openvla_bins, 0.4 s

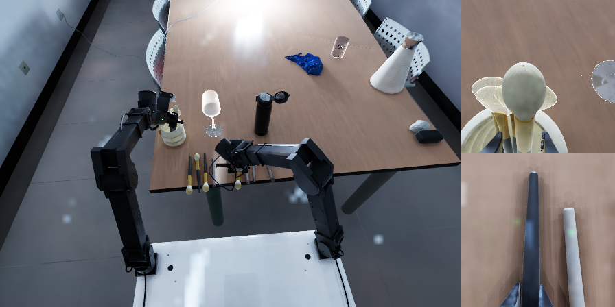R 30 59 1015, 2 18 98, 100 -2 -1, 12. L -245 -148 1022, 26 -13 96, 94 27 -22, 27. Camera 881, -2 -57 -82

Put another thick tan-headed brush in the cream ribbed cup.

122 108 100 112 109 157 0 125 139 98 158 140 151 83
